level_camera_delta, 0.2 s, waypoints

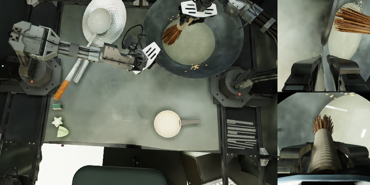R 201 791 478, -29 96 7, 95 27 16, 34. L 87 867 346, 51 77 38, 61 -64 47, 10. Camera 1012, 1 98 22, 100 -1 0

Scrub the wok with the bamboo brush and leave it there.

R495504499498499500466 L500500500500500500490
